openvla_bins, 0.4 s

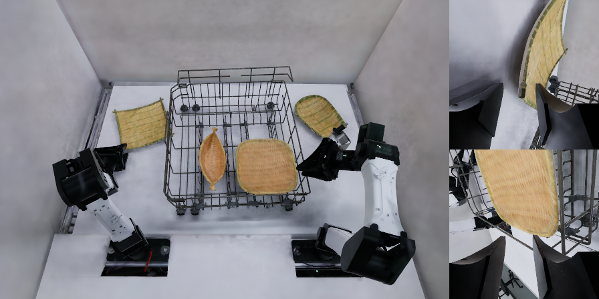R 243 58 838, -70 -2 71, 60 53 60, 32. L -400 5 1080, -10 -53 84, 8 -85 -53, 41. Camera 952, 1 -53 -85

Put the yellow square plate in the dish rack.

154 108 150 189 146 82 91 134 118 136 129 128 130 116
